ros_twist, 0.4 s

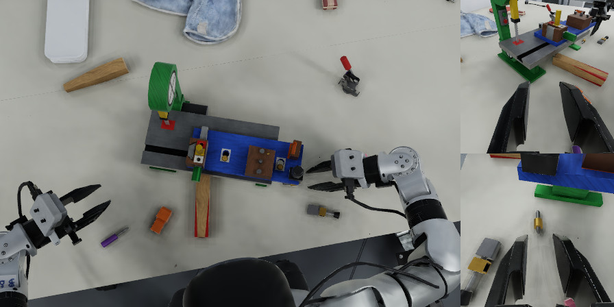R 229 -189 27, 13 86 -50, 99 -16 -1, 23. L 265 201 109, 38 -89 -26, -92 -40 0, 28. Camera 81 8 926, 25 -5 -97, -21 -98 0

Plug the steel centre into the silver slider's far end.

right_twist: {linear: {x: 0.001, y: 0.029, z: -0.022}, angular: {x: 0.00, y: -0.01, z: -0.01}}
right_gripper: {position: 0.024}
left_twist: {linear: {x: -0.001, y: -0.002, z: 0.000}, angular: {x: 0.00, y: 0.00, z: 0.00}}
left_gripper: {position: 0.029}
